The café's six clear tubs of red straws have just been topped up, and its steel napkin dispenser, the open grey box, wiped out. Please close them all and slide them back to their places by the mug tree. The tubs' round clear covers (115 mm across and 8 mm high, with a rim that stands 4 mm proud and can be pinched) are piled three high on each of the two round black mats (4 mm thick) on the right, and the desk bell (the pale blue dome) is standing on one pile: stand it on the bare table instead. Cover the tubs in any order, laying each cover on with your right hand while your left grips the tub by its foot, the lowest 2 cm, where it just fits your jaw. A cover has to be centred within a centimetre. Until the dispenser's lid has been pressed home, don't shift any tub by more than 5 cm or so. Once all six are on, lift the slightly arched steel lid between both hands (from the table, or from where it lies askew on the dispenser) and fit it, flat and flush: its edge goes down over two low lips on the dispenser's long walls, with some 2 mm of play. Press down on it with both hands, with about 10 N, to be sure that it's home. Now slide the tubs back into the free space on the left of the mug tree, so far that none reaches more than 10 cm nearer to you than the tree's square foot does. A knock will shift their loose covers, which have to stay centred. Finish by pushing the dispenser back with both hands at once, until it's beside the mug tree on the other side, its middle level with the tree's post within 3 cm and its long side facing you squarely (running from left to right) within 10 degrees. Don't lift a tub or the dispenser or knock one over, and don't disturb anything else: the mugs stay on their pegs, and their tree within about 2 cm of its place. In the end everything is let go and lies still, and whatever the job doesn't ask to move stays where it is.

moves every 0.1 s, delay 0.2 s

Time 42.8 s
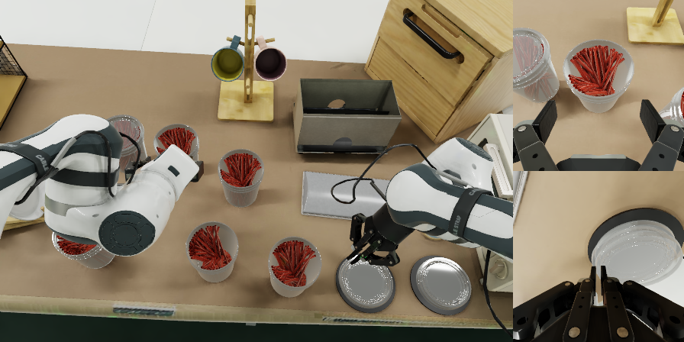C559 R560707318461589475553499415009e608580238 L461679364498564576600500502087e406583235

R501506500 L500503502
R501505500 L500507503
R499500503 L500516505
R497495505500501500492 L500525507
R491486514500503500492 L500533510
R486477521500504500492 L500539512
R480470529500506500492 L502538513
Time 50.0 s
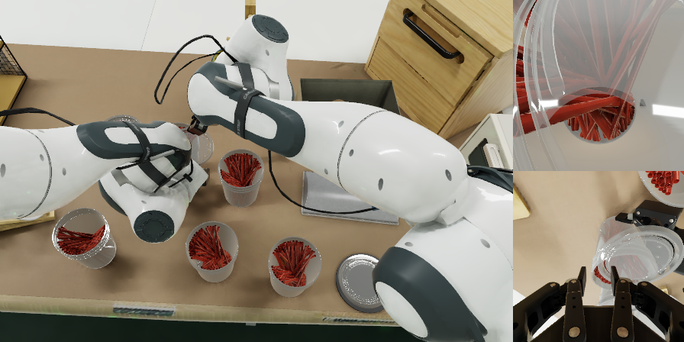C559 R469682391455589510478500402036e561601285 L461714382498564576600501502085e416587277

R505500496
R505501496
R506504496
R506504496
R506504496
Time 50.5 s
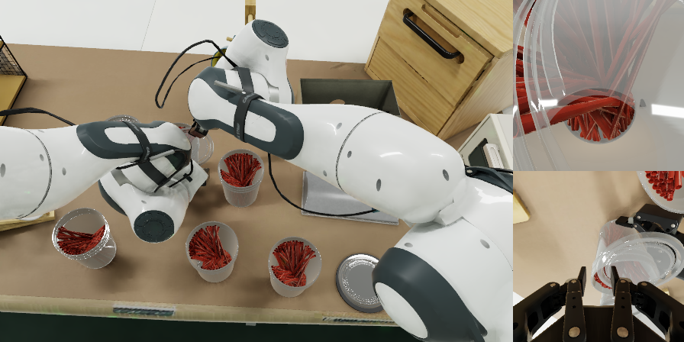C559 R469684391455589511477501403036e561601285 L461714382498564576600501502085e416587277

R506503496498501499465
R506503496498501499465
R506503496498501499465
R506504496498501499482
R506504495498501499490
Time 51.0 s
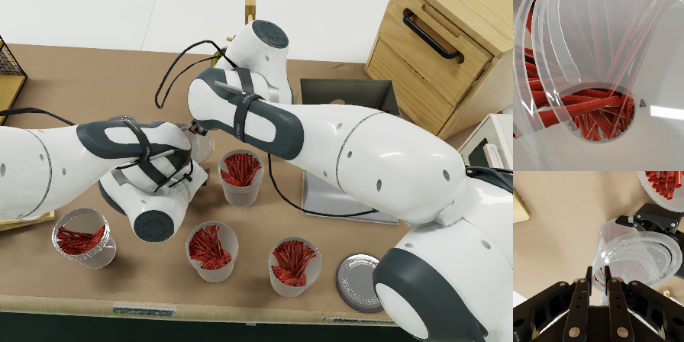C559 R469683391455589511477501403015e561601284 L461714382498565576600501502085e416587277

R506504496498501499490
R506504496498501499490
R506504496
R506504496
R506504496
R506504496
R506504496
R506501496
R505499496
R504493497
R502487498498501500490
R497483501
R493480504
R488481507
R486484510
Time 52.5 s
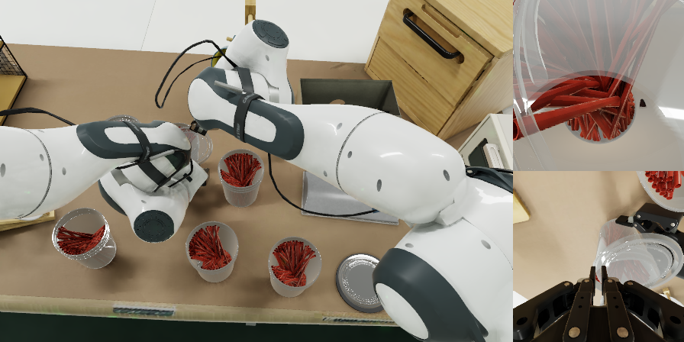C559 R469683391455589511477501403010e561601285 L461714382498565576600501502085e416587277

R486489512
R488492512
R489494512
R489495512
R490495512
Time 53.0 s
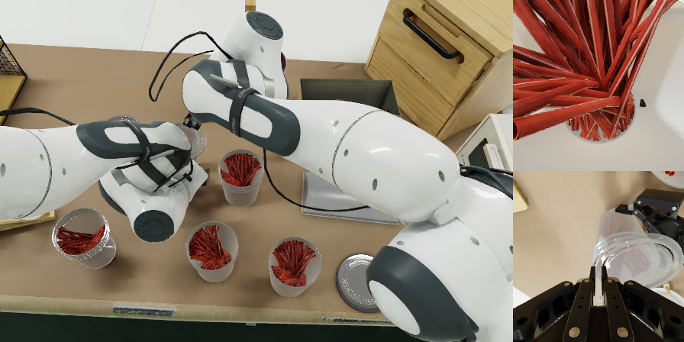C559 R465680392454588510477499403010e560603286 L461714382498565576600501502085e416587277

R492494511
R494494510
R495494508
R497493507
R498493507
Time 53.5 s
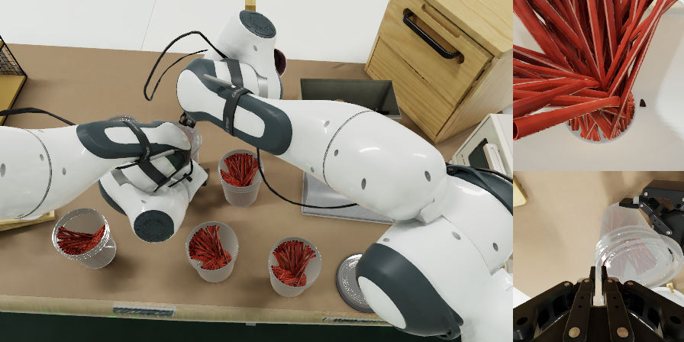C559 R463681394454588510477499403010e558605288 L461714382498565576600501502085e416587277

R499492506
R499492506
R500492505
R500492505
R500493505
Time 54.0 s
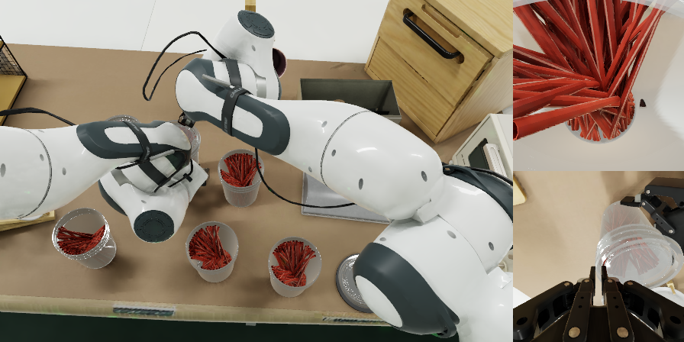C559 R462682394454588510477499403010e557606288 L461714382498565576600501502085e416587277

R500495504
R500498503
hold
hold
hold
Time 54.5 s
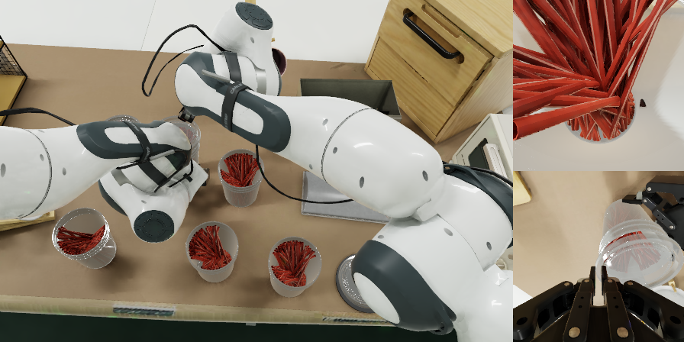C559 R462679396455589510476499403010e557607289 L461714382498565576600501502085e416587277

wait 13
R499503498 L500500500501500500490
R497506497501499500490 L499500501
R497509497
R497512497
R498511499
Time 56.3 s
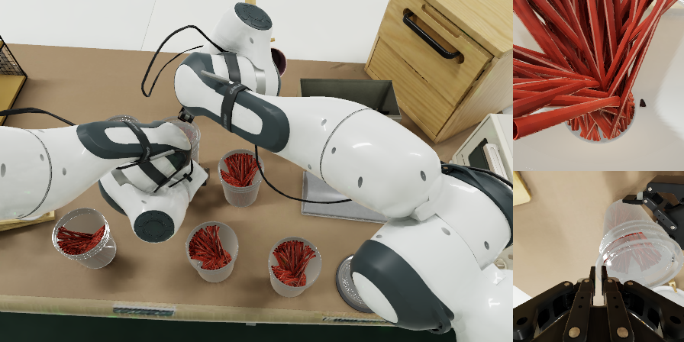C559 R462680396455589510476499403010e557607289 L461714382498564576600501502085e416587277

R498509501
R498507502
R498506502
R498505502
R498505502
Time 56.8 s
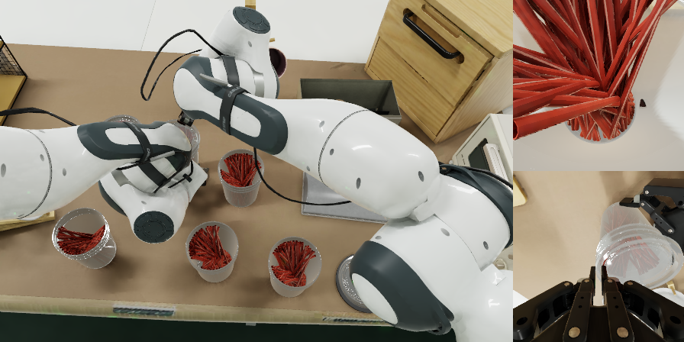C559 R462682395456589509477499403010e557607289 L460714382498564577600501502085e416587277

R498504502501499501514
R498503501501499501511
R499502501501500501511
hold
R499498500
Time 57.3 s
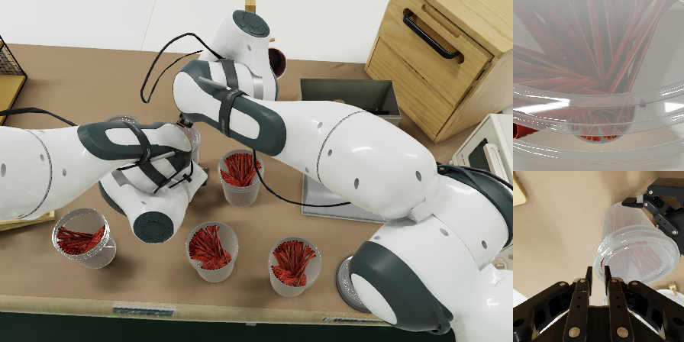C559 R461683395455589511477500403020e557608289 L460714382498564577600501502085e416587277

R499496499
R499492499
R499488499
R502481497499499500500 L501500500500500500514
R506474494499498500500
R515466487499495500514
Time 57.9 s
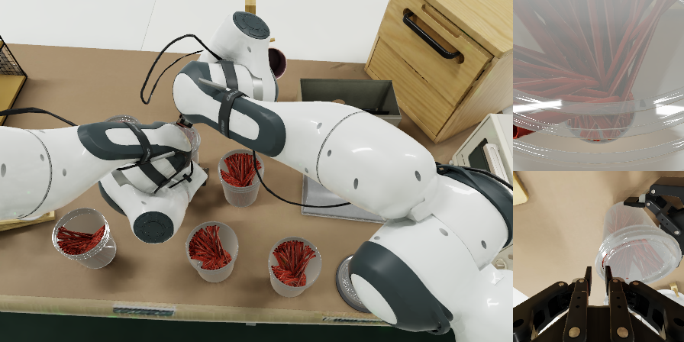C559 R461683396455589512477501403021e557607289 L460714382498564577600501502085e416587277

R525461481498492499514
R525469483498493499514
R532471479498492499500 L501497499
R536474474498490498500 L501496498
R539474470497488498500 L501495497
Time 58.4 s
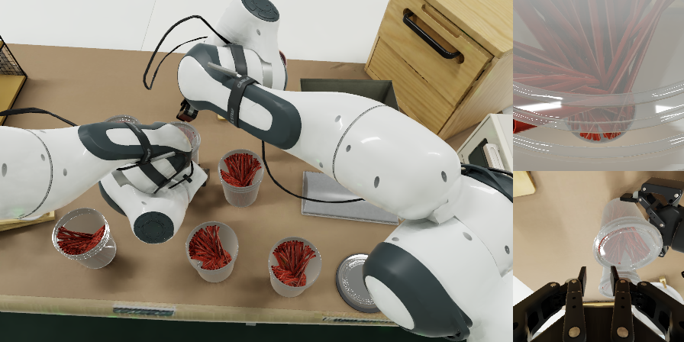C559 R464672393453588510483502402035e560603287 L460715382498564577600501502087e416587277

R542472467497487499500 L500492495
R544471465497487499500 L500489492
R545471464497487500500 L500487490
R534479469497490500500 L499487490
R535481468497489500500 L499482486
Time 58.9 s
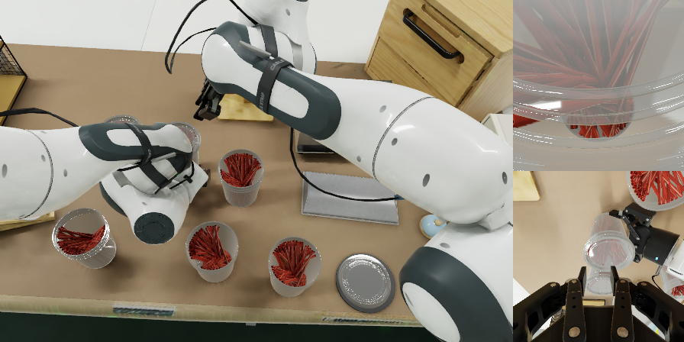C559 R475664386454589503497502400035e568595281 L461714382498564577600501501087e416587276

R536482467497488500500 L498477483
R534484469497489500500 L498476483
R538483467498488500500 L498467479
R541484465498487500500 L499460475
R541489466498487500500 L498452474
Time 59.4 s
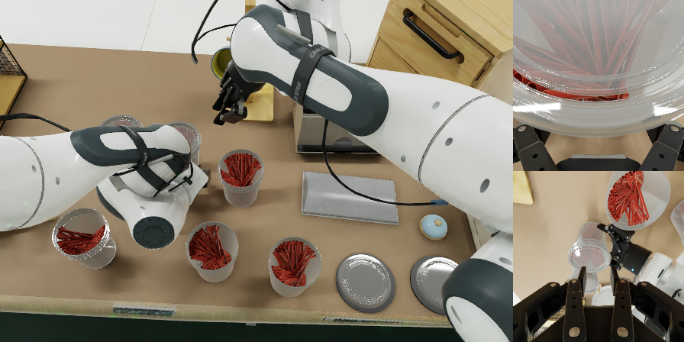C559 R486657378454589497511502401035e575589275 L461710379498563578600500503087e415585271

R540492468498488500500 L498446474
R533495473498491500500 L497450477
R533497473498491500500 L495450476497501500500
R534497472498490500500 L493451476495500500500
R530497476498492500500 L493460480495501500500
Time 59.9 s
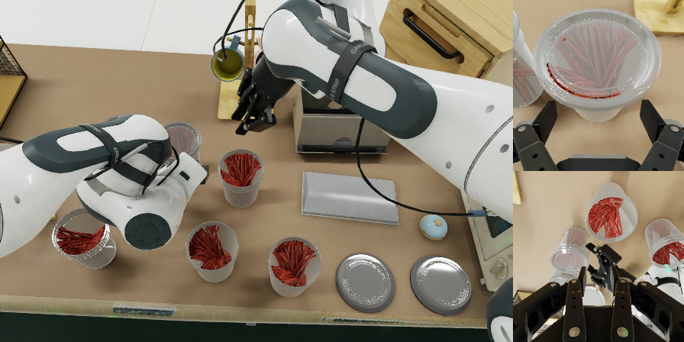C559 R496654369455589490525502403035e582585269 L462696373497564577600501504087e411582255

R533496475498491499500 L488463480493500499500
R536496474498490499500 L485467478489499498500
R540496471498489499500 L480475477484498497500
R543496471499488499500 L474480477480497497500
R544498470499488499500 L471488477478496497500
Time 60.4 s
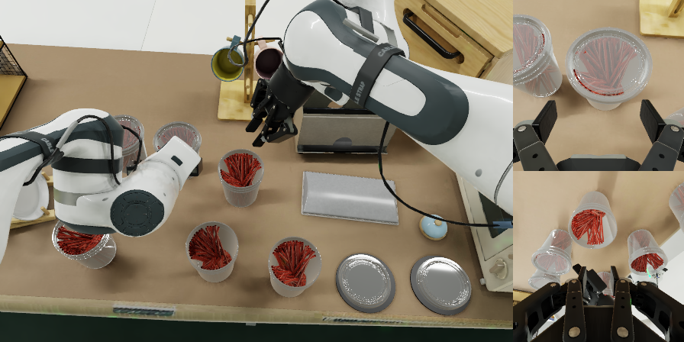C559 R505655362456588484537501407035e586583264 L458683367493571570600501508087e406582240

R544499469499488499500 L472492477476496495500
R543503469499488499500 L473494479475495494500
R542506470499488498500 L475493482475495493500
R541510471499488498500 L476491485476495492500
R540512472499489498500 L477491487476495491500
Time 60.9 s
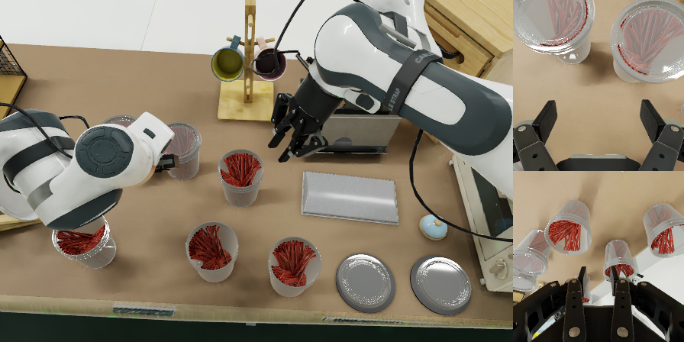C559 R516656353459588477550501414035e592581259 L446682359490589544598502518087e395584235

R539514473499489499500 L477490488476495491500
R539516473499489499500 L477490489476495490500
R539516473499489499500 L478491491476495489500
R539516473499489499500 L478492493477495488500
R539516472499489499500 L478493495477494488500
